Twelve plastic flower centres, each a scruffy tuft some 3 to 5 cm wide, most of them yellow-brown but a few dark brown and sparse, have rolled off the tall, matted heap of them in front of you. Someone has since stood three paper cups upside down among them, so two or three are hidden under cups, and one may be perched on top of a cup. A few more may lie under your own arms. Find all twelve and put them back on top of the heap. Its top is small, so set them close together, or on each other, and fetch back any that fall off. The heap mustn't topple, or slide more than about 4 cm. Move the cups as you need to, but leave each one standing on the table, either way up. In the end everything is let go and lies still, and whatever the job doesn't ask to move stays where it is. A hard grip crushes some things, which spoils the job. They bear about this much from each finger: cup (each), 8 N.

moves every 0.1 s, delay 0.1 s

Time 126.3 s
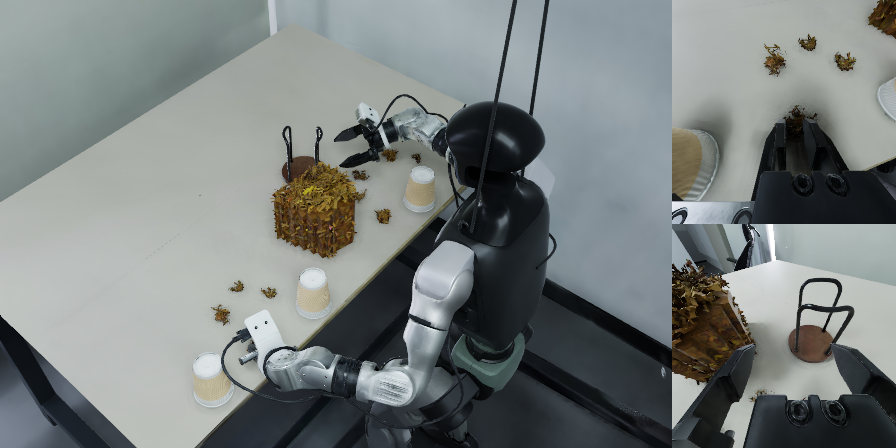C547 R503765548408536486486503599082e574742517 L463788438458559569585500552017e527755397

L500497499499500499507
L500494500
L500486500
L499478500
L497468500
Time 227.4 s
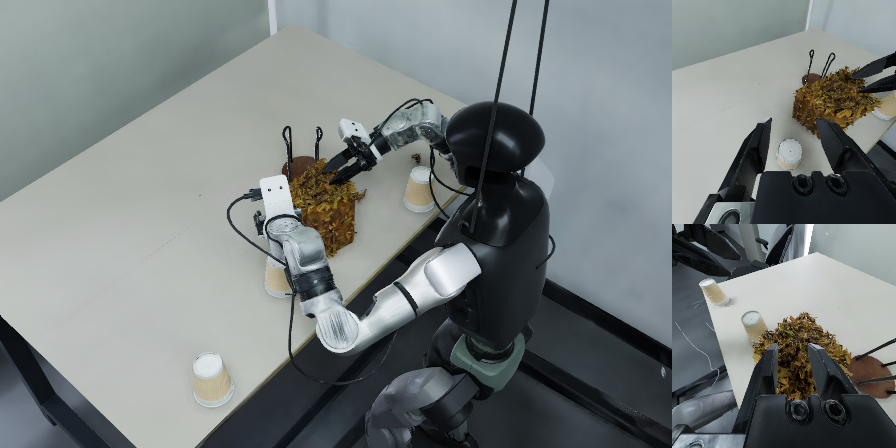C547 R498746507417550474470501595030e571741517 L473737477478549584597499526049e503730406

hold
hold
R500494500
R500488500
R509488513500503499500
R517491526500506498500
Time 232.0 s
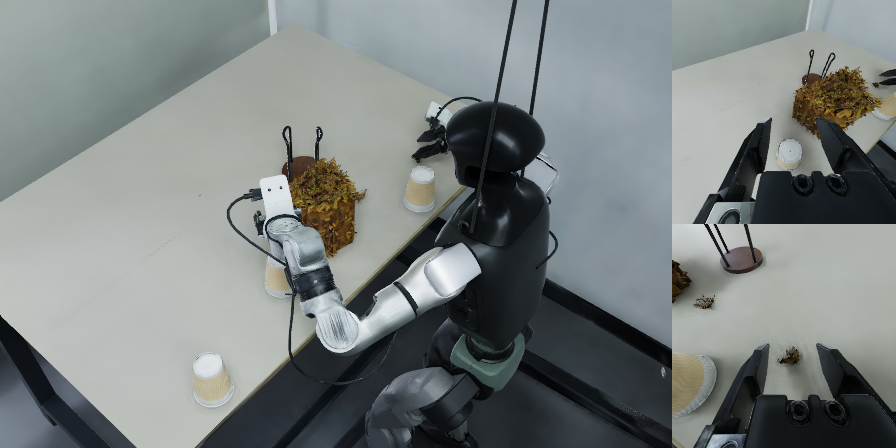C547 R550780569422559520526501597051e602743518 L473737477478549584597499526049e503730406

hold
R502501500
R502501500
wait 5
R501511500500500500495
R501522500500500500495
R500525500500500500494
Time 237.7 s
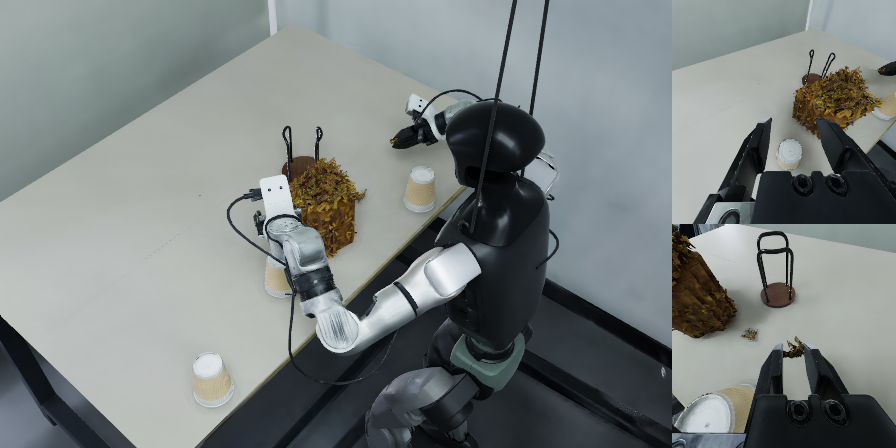C547 R534764556416554511514501599020e603742518 L473737477478549584597499526050e503730406

R480487480500495502500
R477485478500495502500
R472481473500494503500
R481488480499496502500
R482489480499496501500
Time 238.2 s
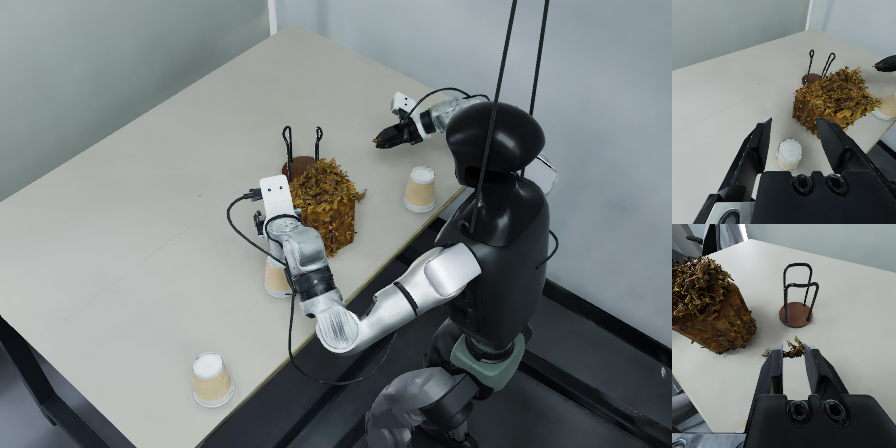C547 R524757547414550506507500600020e598742519 L473737477478549584597499526050e503730406

R479486477499495501500
R473481471500493501500
R483489480500495500500
R484490479499496499500
R480487476499495499500
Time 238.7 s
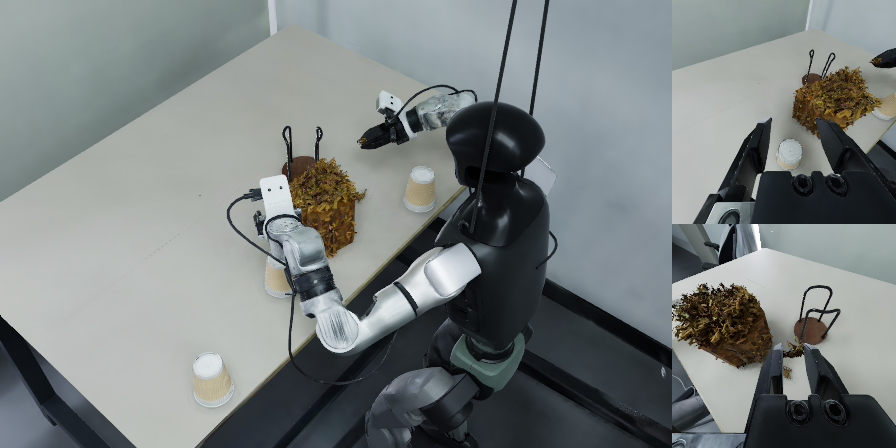C547 R516750539413549500500501600020e591740521 L473737477478549584597499526050e503730406

R474482469499494500500
R484491479500496499500
R484493478500496498500
R480489476500495498500
R474485468500493498500
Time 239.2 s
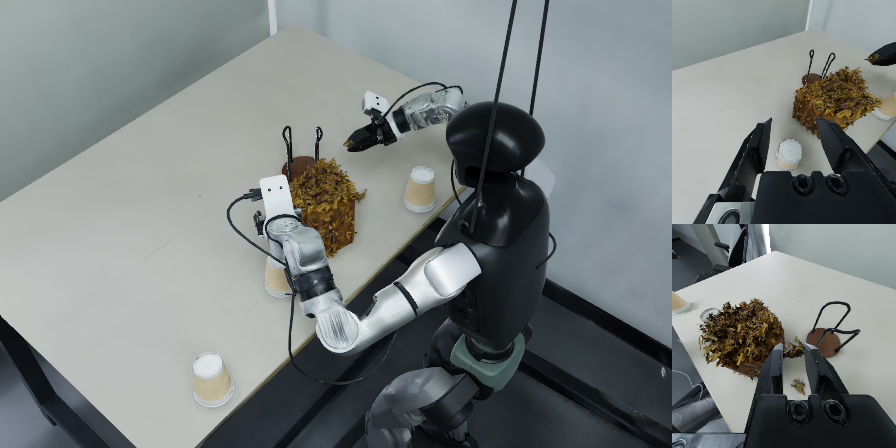C547 R507744529413549494494501600020e582739521 L473737477478549584597499526050e503730406

R484493479499496498500
R485498478499496498500
R482498475500496498500
R478496470500495499500
R484499479500497498500
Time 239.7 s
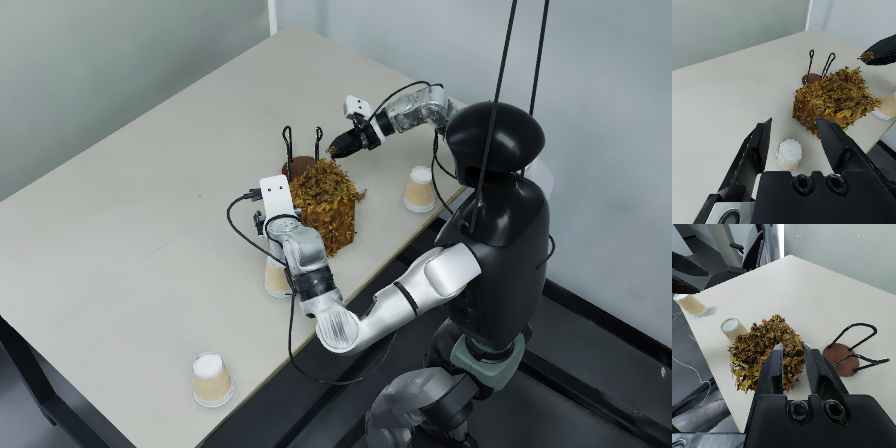C547 R499740518414550488486501599020e572736520 L473737477478549584597499526050e503730406

R489506484500498499500e493498497
R492510486501498499500e498501498
R492510484500496501500
R492509486
R493506488
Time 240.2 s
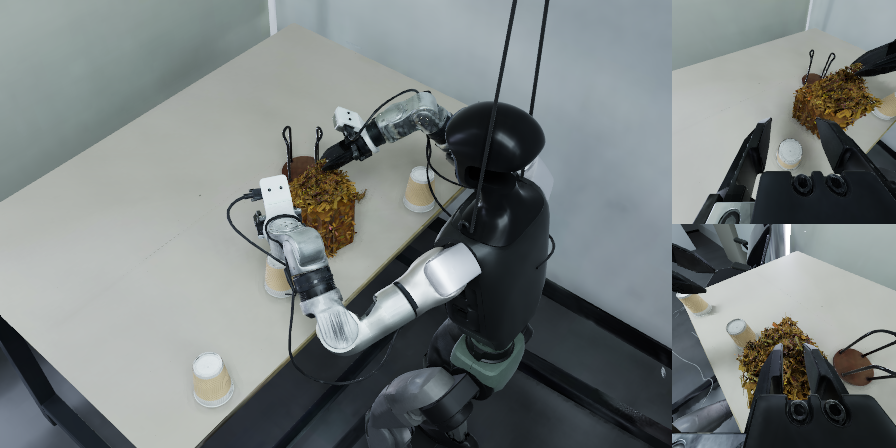C547 R495743512416551485483501599020e569736518 L473737477478549584597499526050e503730406

R495506491
R497507494
R498507495
R497506494
R497503495
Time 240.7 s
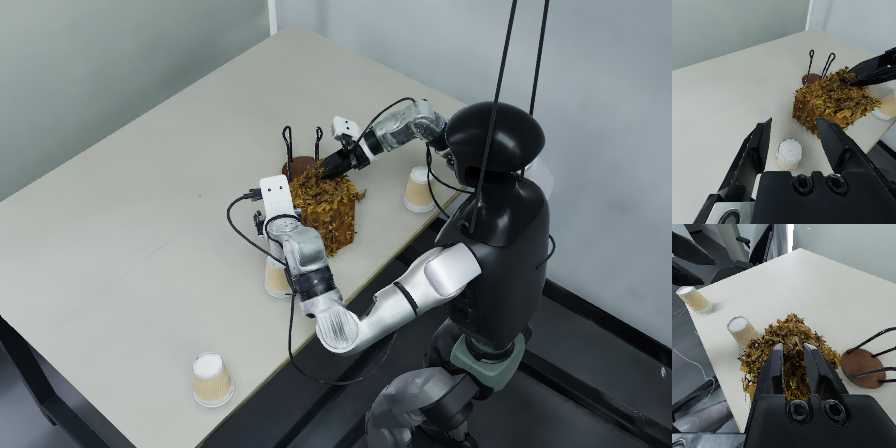C547 R494746510416552484483502598020e569739517 L473737477478549584597499526050e503730406

R497501495501499501514
R498499496501499501511
R498499496501499501507e500497502
R498499496
R498499495
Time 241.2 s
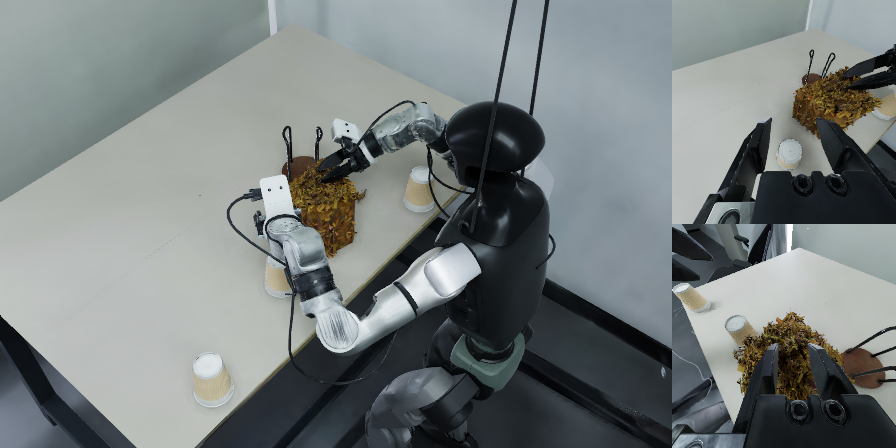C547 R494747510416552485483501599030e569739517 L473737477478549584597499526050e503730406

R497498496
R498498499
hold
hold
hold
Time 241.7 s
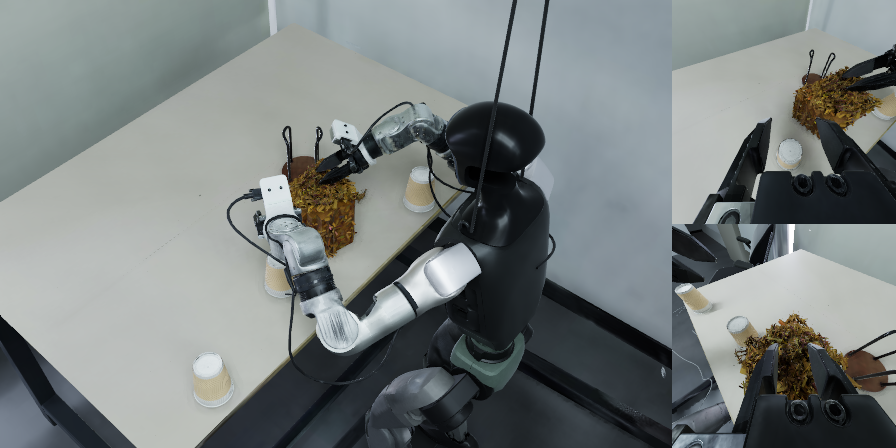C547 R494747509415551484482501598030e569739517 L473737477478549584597499526050e503730406

hold
R501494501
R501488500
R512486509499502500500
R523487519499505500500
R523490518499505501500
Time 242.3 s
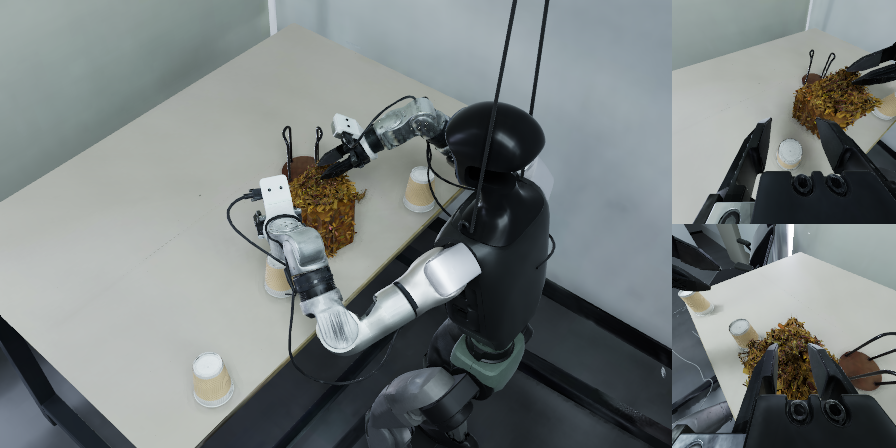C547 R495743511415551486484500599030e570737518 L473737477478549584597499526050e503730406

R525496516499504502518
R529502517499504502518e535504508
R535505522500504503511e544504508
R523500512500502504500
R522500510500502503518
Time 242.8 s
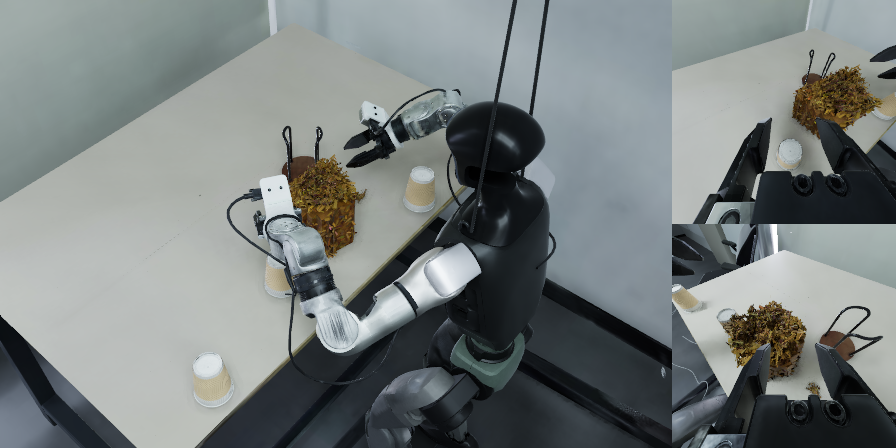C547 R508744521414550493492500600047e583738522 L473737477478549584597499526050e503730406

R527502513500503502518
R536507519500506501511
R524502512500504502500
R524501510500505501518
R529505511500506499518
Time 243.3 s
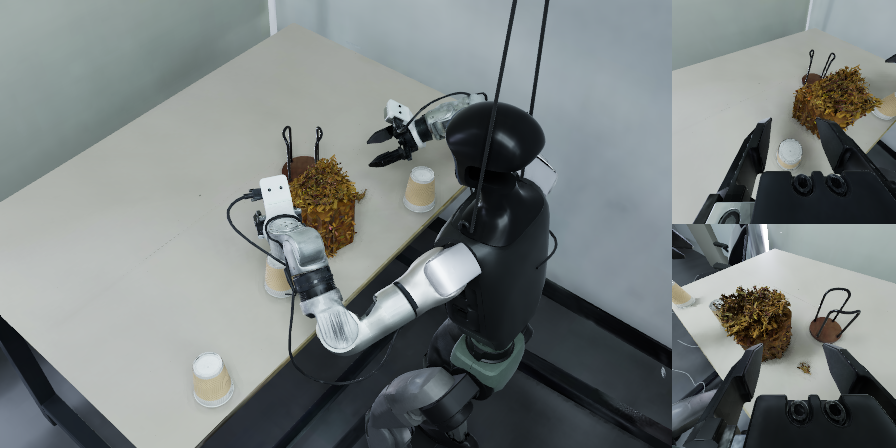C547 R520746527413549498498501600068e597740520 L473737477478549584597499526050e503730406

R537511515500508496511
R526505510501505498500
R525506509501506498500
R530510509500508496500
R535514511500509494500
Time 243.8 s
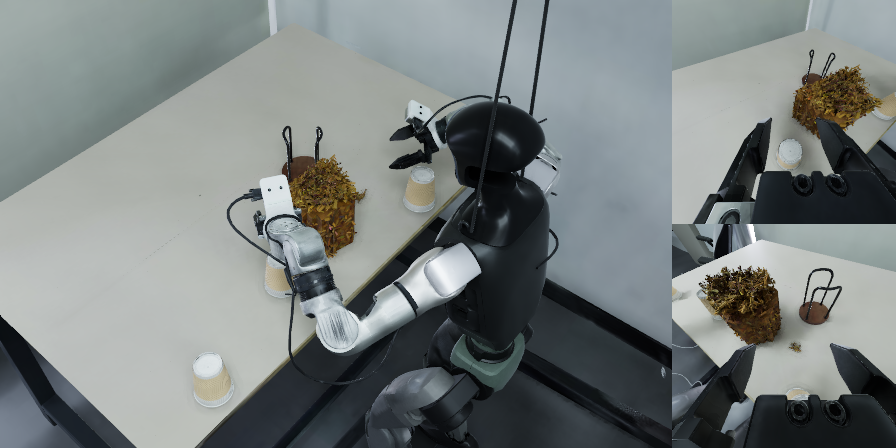C547 R533751531415553506508501600082e607740517 L473737477478549584597499526050e503730406

R527509509500507496500
R520511506500505497500
R516513505500504498500
R514515504501504498500
R512513504501503498500
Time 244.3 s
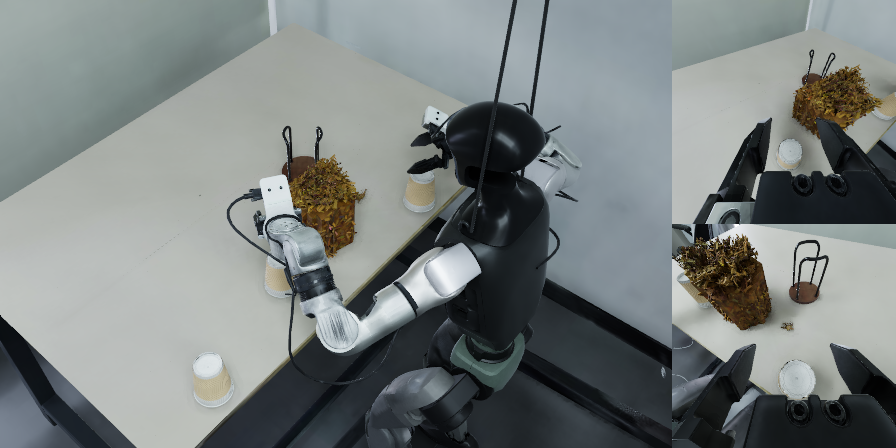C547 R543757533419557513517502599082e615741512 L473737477478549584597499526050e503730406

R510511503501503498500
R509509503
R508509502
R508509502500502499500
R508509502
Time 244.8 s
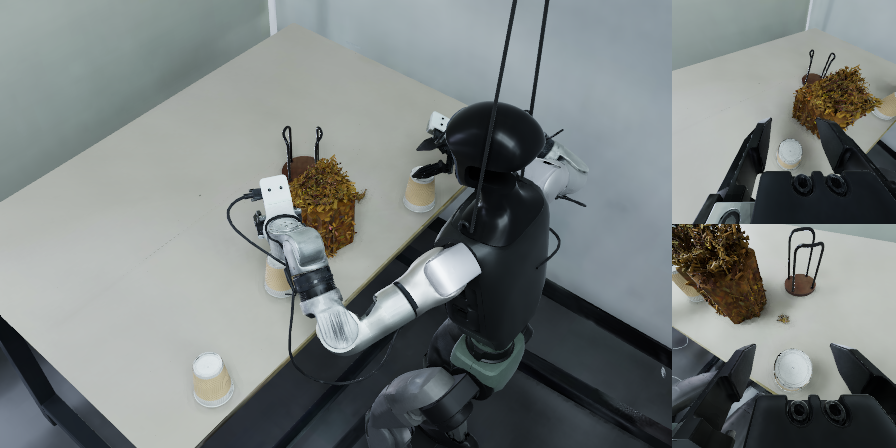C547 R546760534420558515519501598082e618742509 L473737477478549584597499526050e503730406

R509509501499502498500
R507506501
R505505501
R504504501
R504504501
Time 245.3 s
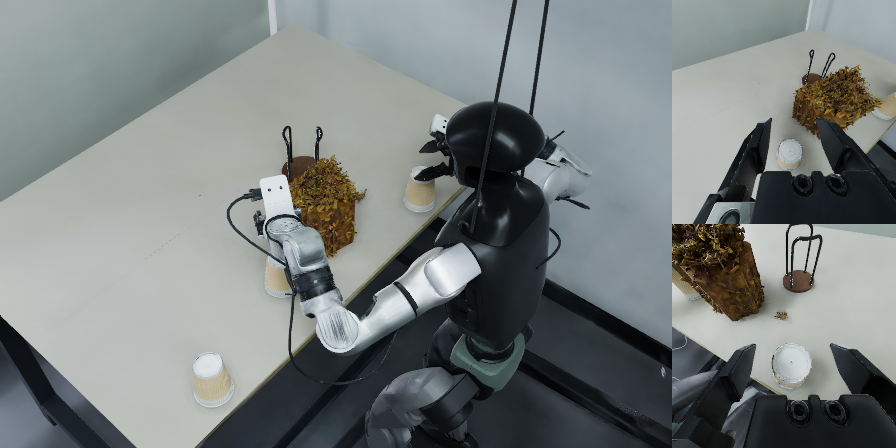C547 R547762535420558516521501598082e619742507 L473737477478549584597499526050e503730406

R504504500
R504504500
R503503500
R502501501
hold
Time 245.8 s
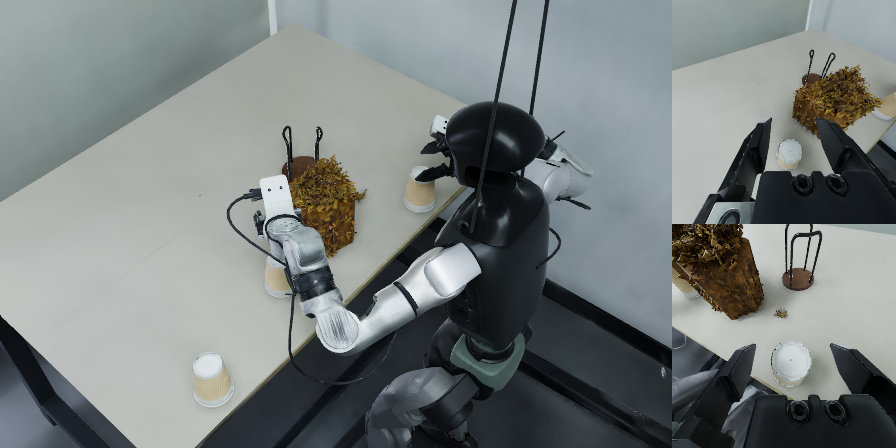C547 R548763535421559516521501598082e619743507 L473737477478549584597499526050e503730406

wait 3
R499509500
R498518499
R497526498500500500495
R497529498501500500495
R498524499501499500495
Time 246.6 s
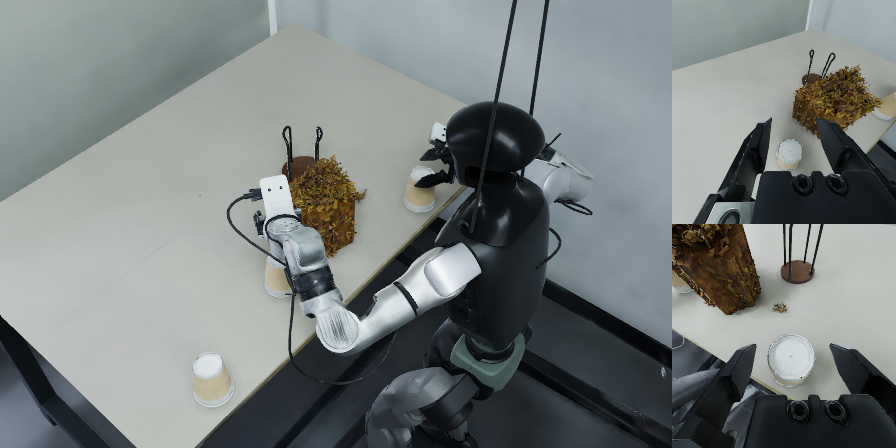C547 R548769535422560517522502597079e620744505 L473737477478549584597499526050e503730406

R498518499501499500495
R498509498500499501495
R498504497500499501495
R499500498500499501495
R499500498500499500495
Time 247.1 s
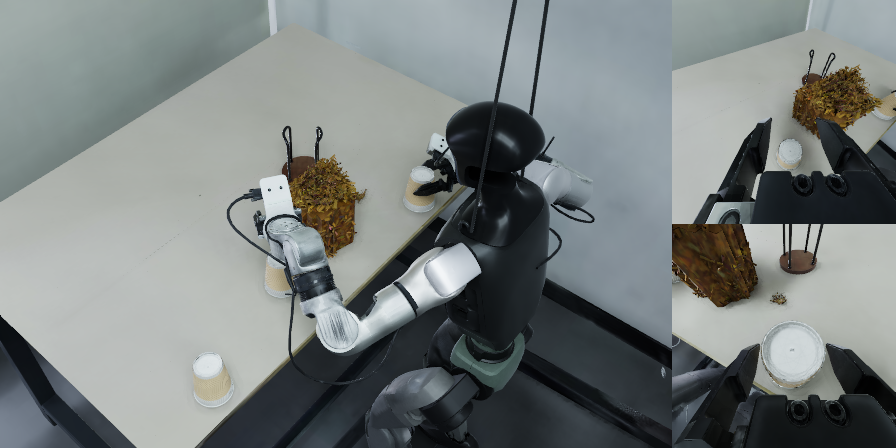C547 R548775535422559517522501598071e620746503 L473737477478549584597499526050e503730406

R499500498500499500495
R499500498500499500495
R499499498500499500495
R499499499500500500495
R499499499500500501495
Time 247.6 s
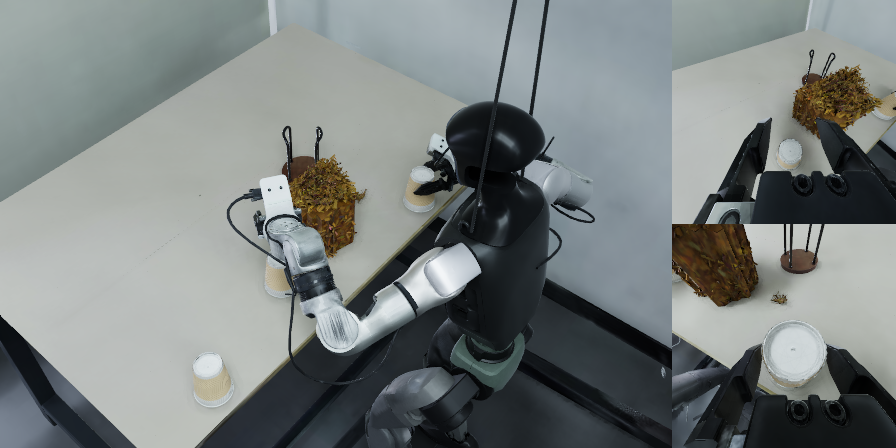C547 R548775534422560517522501598063e620746503 L473737477478549584597499526050e503730406

R499499500500500500495
hold
hold
hold
hold
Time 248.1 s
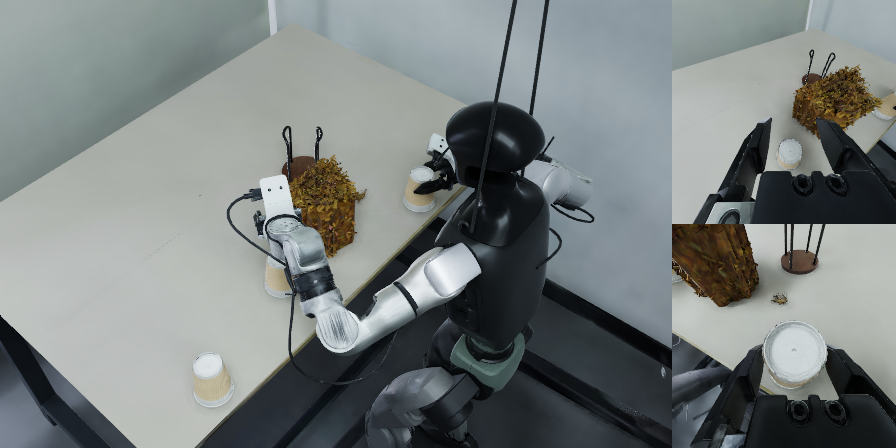C547 R547775534422560517521501598059e620746503 L473737477478549584597499526050e503730406

R500492499
R500484500
R500473501
R500466501
R500476500
R501489500
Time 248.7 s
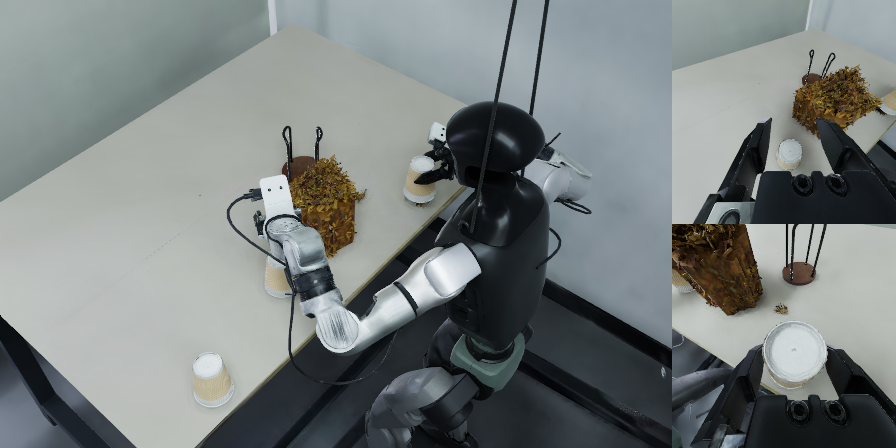C547 R547766534421559516521501598059e619744506 L473737477478549584597499526050e503730406

R501498501
R501499502
R501500502
R501499502
hold
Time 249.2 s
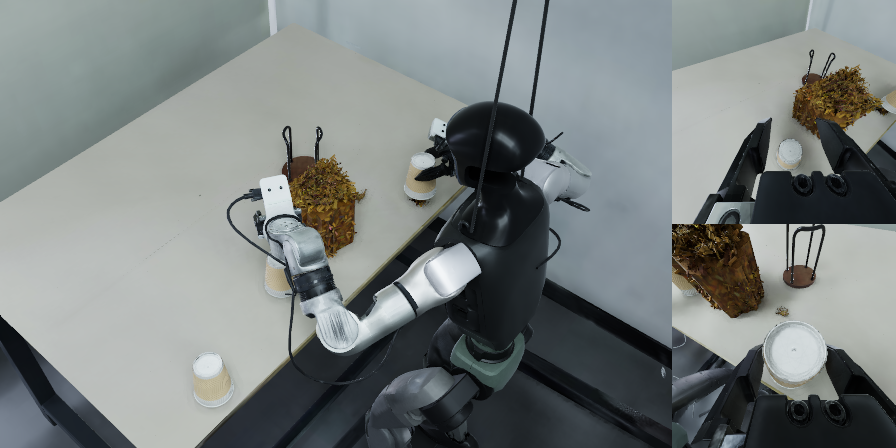C547 R547764534421560516521501598059e619743507 L473737477478549584597499526050e503730406

hold
hold
hold
R497503515
R493505529
R494505527
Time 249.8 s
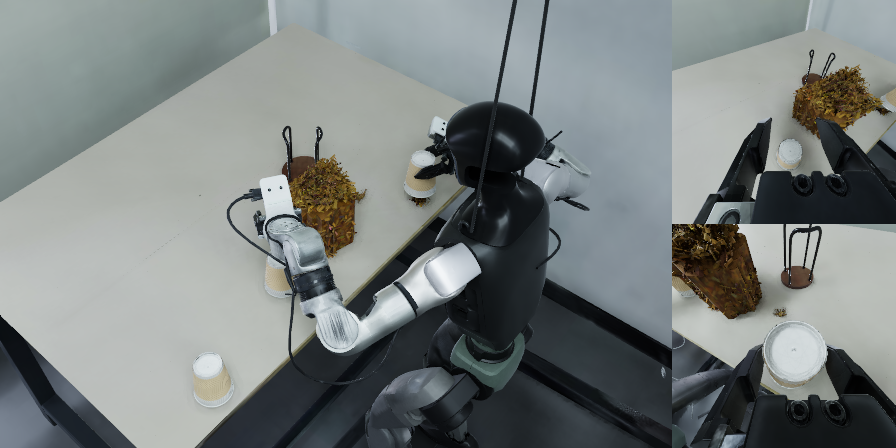C547 R546764537421559517521501598059e618743508 L473737477478549584597499526050e503730406

R495510528
R494512531
R493512535
R495518532500501499500
R495521530
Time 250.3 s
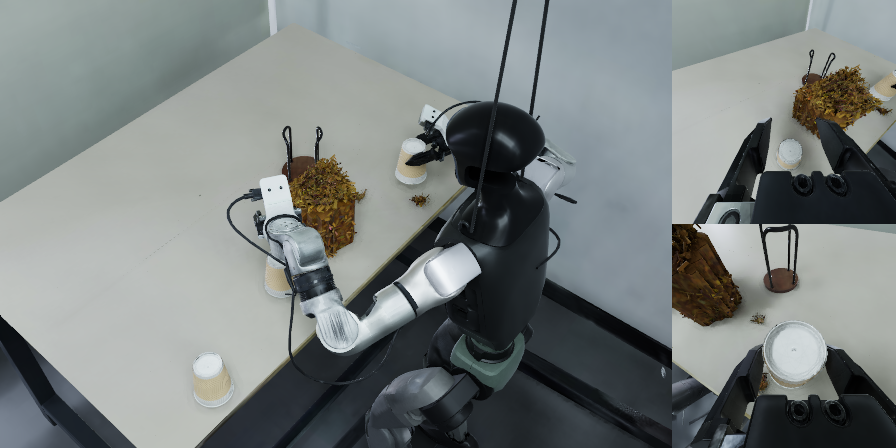C547 R543768550421559517522501598059e612742513 L473737477478549584597499526050e503730406

R496520521
R498519512
R499511503
R498504501
R498501500501500500522
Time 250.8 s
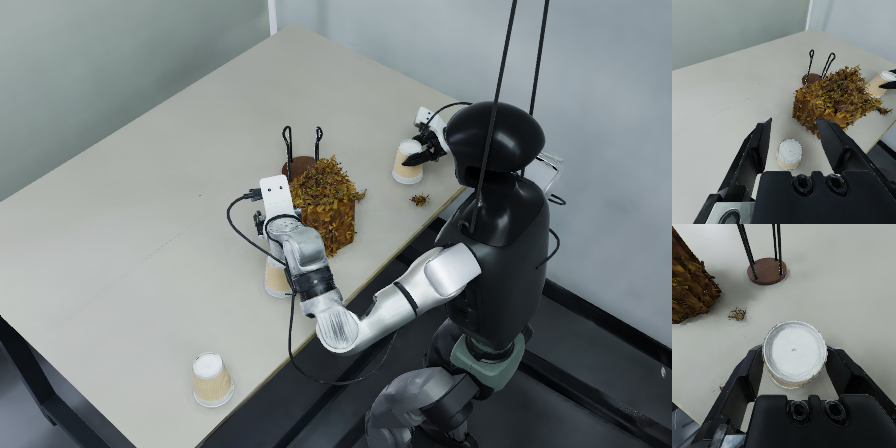C547 R543775557422560518523501597059e607743515 L473737477478549584597499526050e503730406

R498500499500500500522
R498500499500500501514
R498499499
R498499500
R498498500
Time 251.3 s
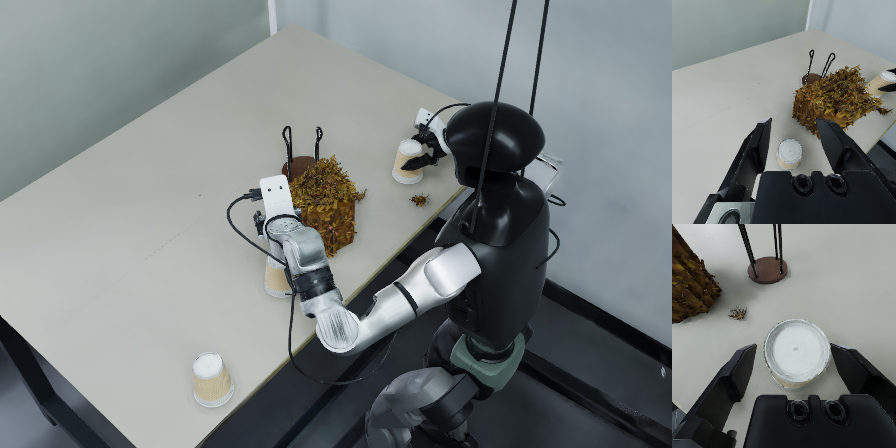C547 R542776557422560517523502597080e607743515 L473737477478549584597499526050e503730406

R498498500
R499489500
R499480500
R500467500
R499458500
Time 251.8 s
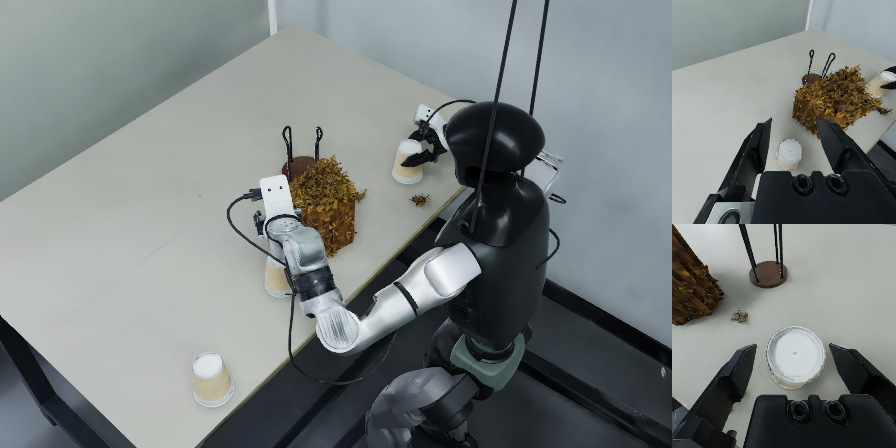C547 R542771557422560517522501597080e607742516 L473737477478549584597499526050e503730406

R500470500
R500486499
R501498499
hold
hold
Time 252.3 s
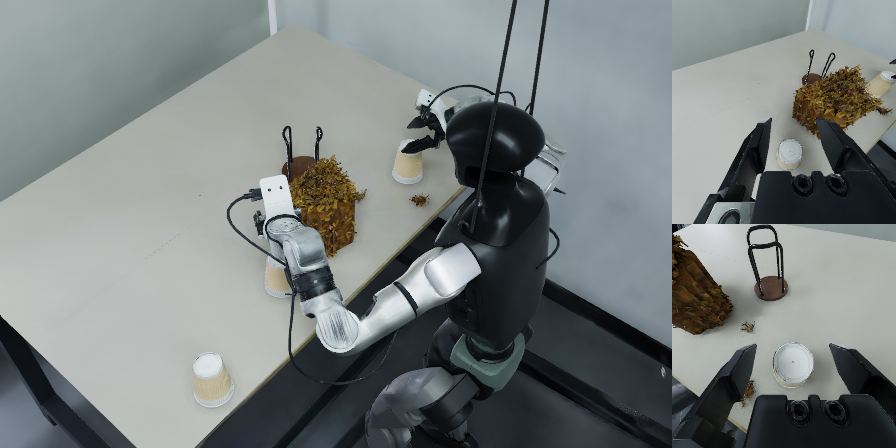C547 R542763557421559517522501598080e608738518 L473737477478549584597499526050e503730406

hold
hold
hold
hold
R505494488500499500495
R509489475500499500495
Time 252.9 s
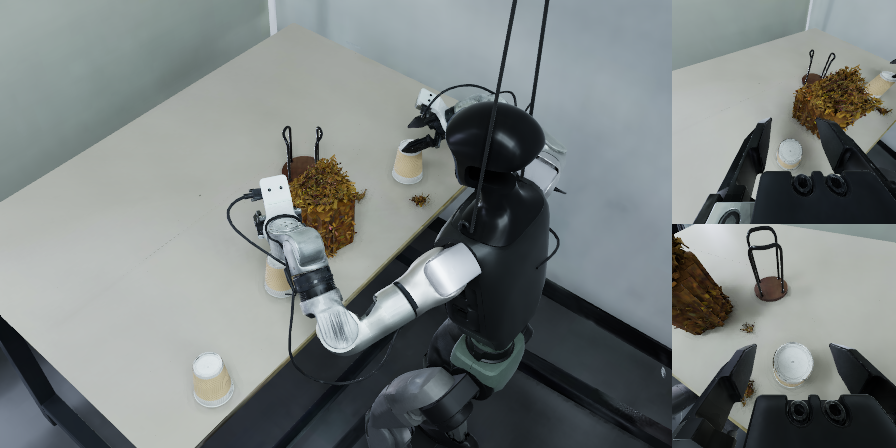C547 R542762557421559517523501597079e609738517 L473737477478549584597499526050e503730406

R511490463501498502494
R510493460501498503494
R509497462502498503494
R506508468501499502494
R504520473501500501494
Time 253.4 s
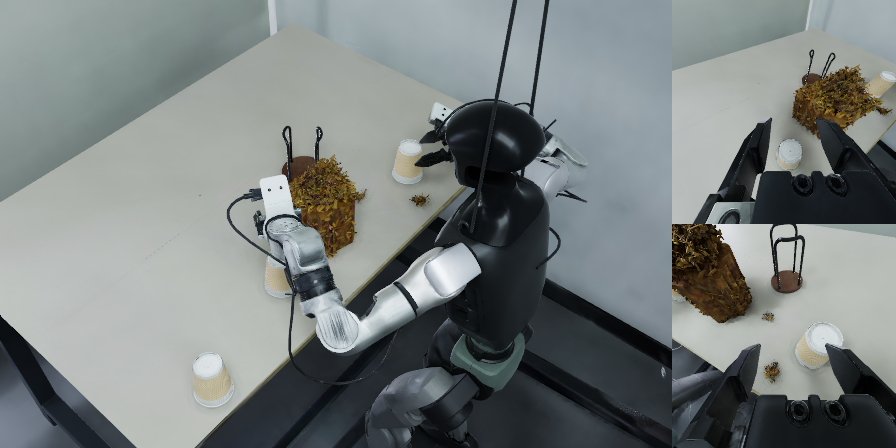C547 R548762542421559516521502598070e618740510 L473737477478549584597499526050e503730406

R503526478501502500494
R501519486502501500494
R499518491501501499494
R499519495500500499494
R500522494499501499494
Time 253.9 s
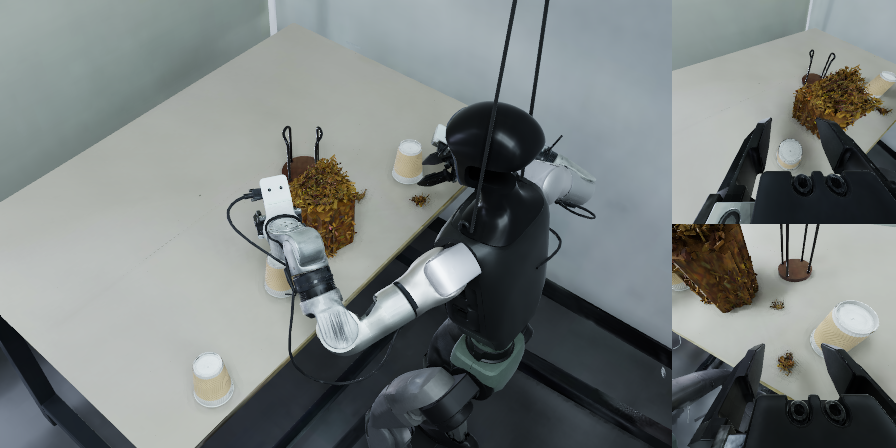C547 R549770535421559518523501597060e621745503 L473737477478549584597499526050e503730406

R501520496499501499494
R500516496499501499495
R501514497
R501513496
R501513496
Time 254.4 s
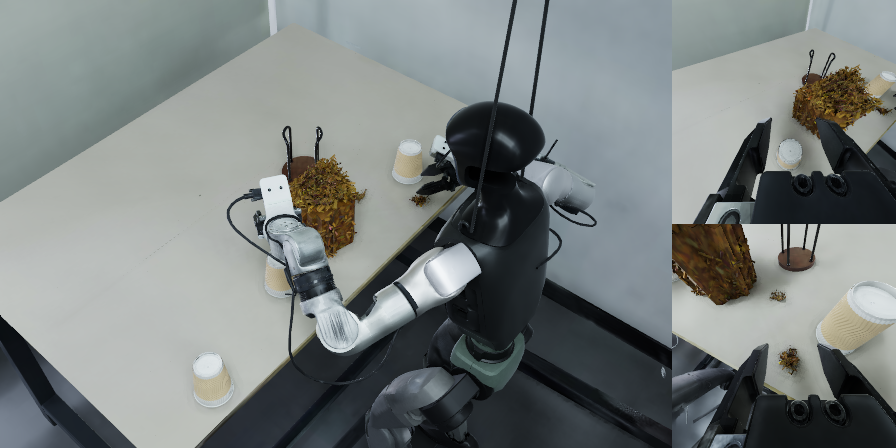C547 R549776534422560519525501597053e621747501 L473737477478549584597499526050e503730406

R500512496
R500512496
R500508496
R501506496
R501504497
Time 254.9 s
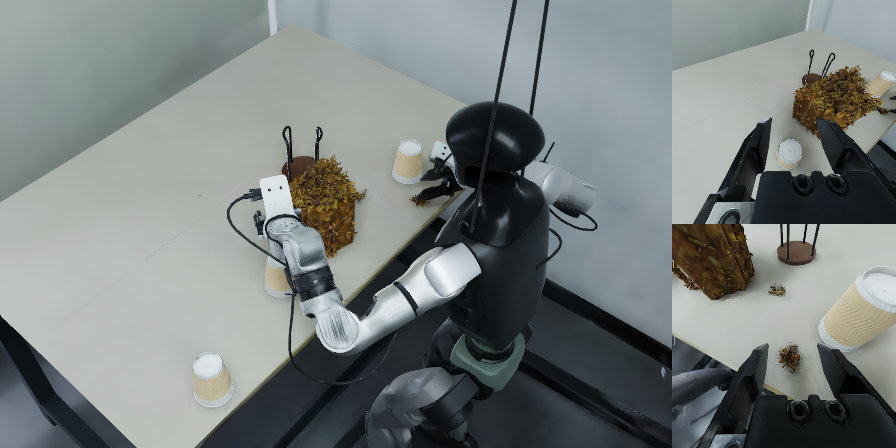C547 R549779534422560520525500597053e621748500 L473737477478549584597499526050e503730406

R500504497
R500504497
R500503497
R500502497
R500502498
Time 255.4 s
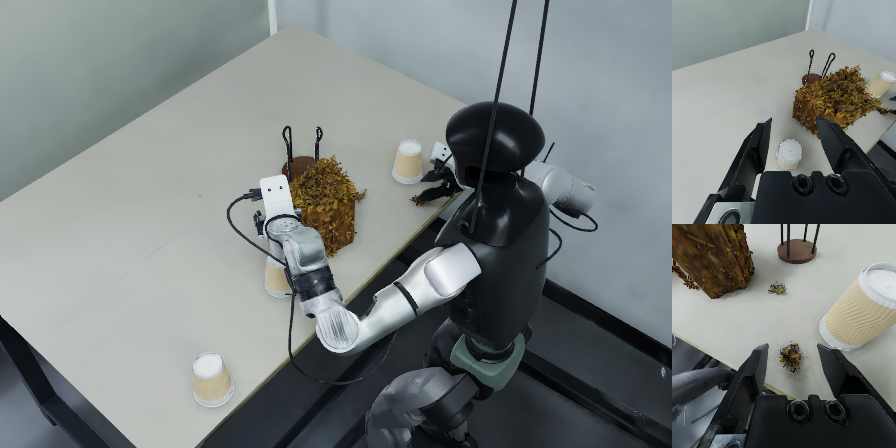C547 R549780533422560520525501597053e621748499 L473737477478549584597499526050e503730406

hold
hold
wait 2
R501511500500501500495
R502522500500501500495
R502525501500500500494
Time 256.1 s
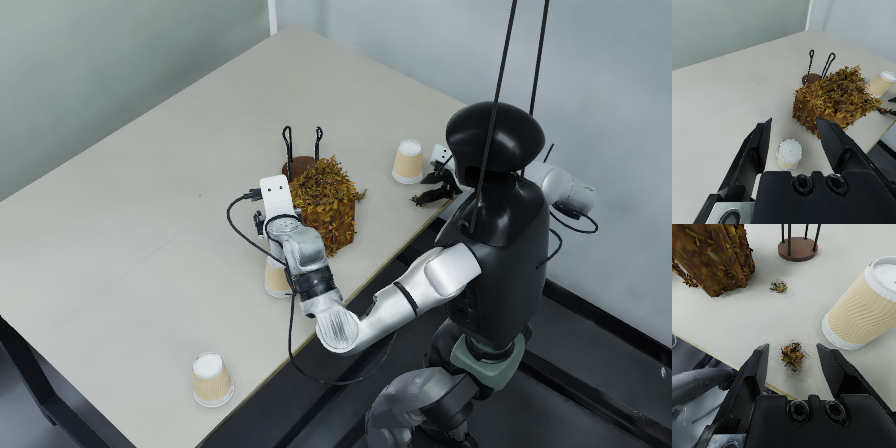C547 R549782533422560520526501597050e621749499 L473737477478549584597499526050e503730406

R501520501500499499494
R501511500500499499494
R500504500500500500494
R500502499500500500494
R500502499500500500494
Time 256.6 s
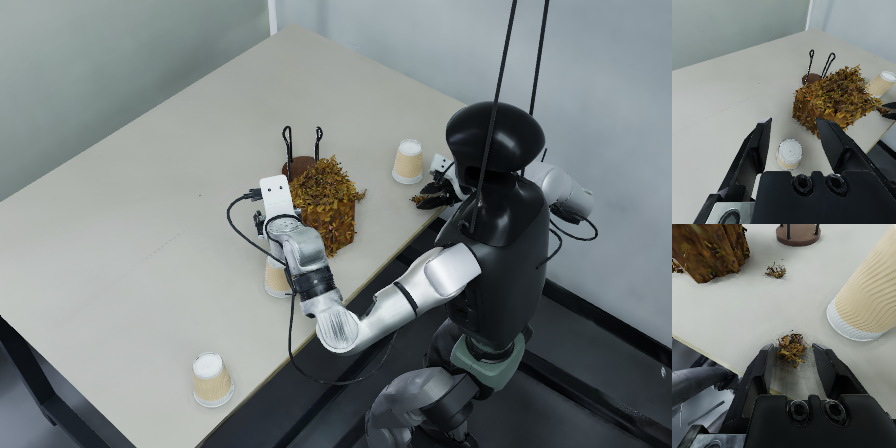C547 R550788533422560520525501597040e620751497 L473737477478549584597499526050e503730406

R500502499500500499494
R501502499499500499494
R501502499499500499494
R501501499499500499494
R501501499500500499494
